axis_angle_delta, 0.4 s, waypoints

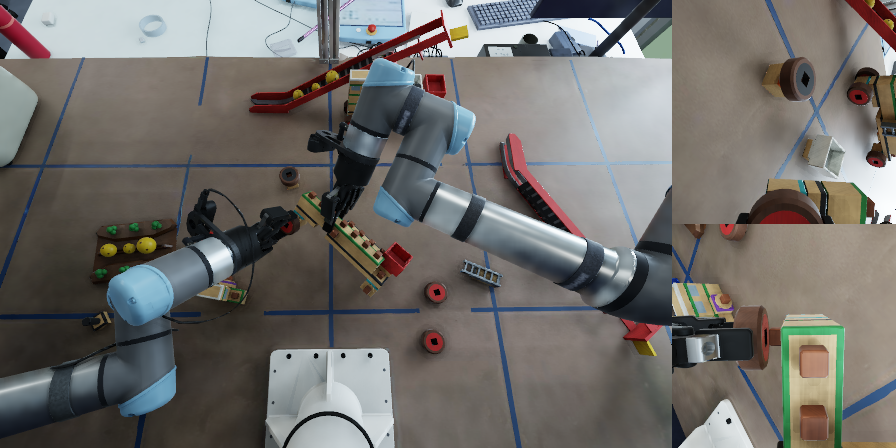R 379 -8 118, -60 33 -73, 52 -54 -67, 32. L 386 90 111, 55 -55 -64, 45 -45 77, 52. Camera 184 -5 699, 32 -2 -95, -3 -100 1

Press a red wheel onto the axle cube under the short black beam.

right position: 0.0 0.0 0.0; gripper: 0.0
left position: 0.4 -0.2 -0.3; rotation: 0.19 -0.97 0.12 0.1; gripper: 1.1
